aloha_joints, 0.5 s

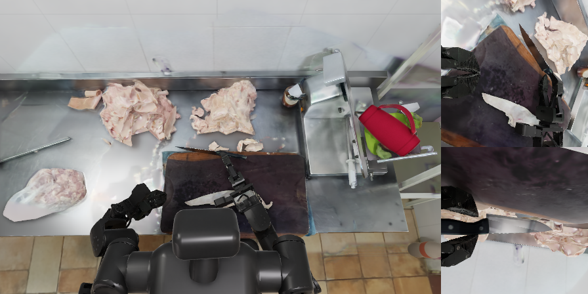R joints 16 -15 20 -107 90 -1 1, 457 -61 81, 89 41 -18, 11 18 98, 32. L joints 35 23 7 -161 -27 63 -68, 269 176 138, 43 -52 -74, -77 -64 0, 0. Camera 28 -32 1343, 35 -1 -94, -1 -100 1
[0.616, 0.396, 0.125, -2.808, -0.467, 1.104, -1.187, 0.00, 0.284, -0.263, 0.357, -1.860, 1.575, -0.017, 0.017, 0.33]

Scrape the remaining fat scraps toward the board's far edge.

[0.616, 0.396, 0.125, -2.808, -0.467, 1.104, -1.187, 0.00, 0.355, -0.449, 0.203, -2.102, 1.234, -0.056, 0.314, 0.00]
